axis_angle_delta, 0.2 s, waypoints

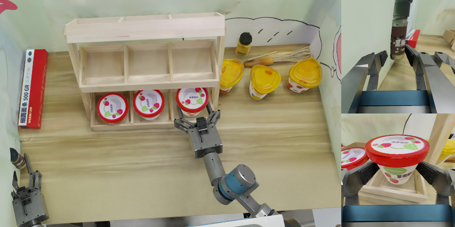R 499 -88 85, 91 8 -41, 8 -100 -1, 81. L 387 472 50, 93 27 -25, 27 -96 0, 41. Camera 59 40 1277, 32 -5 -95, -14 -99 0

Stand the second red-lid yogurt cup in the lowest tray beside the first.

right position: 0.3 0.0 -0.9; rotation: 0.08 -0.93 0.36 0.1; gripper: 7.5
left position: 0.0 0.0 0.0; gripper: 3.5
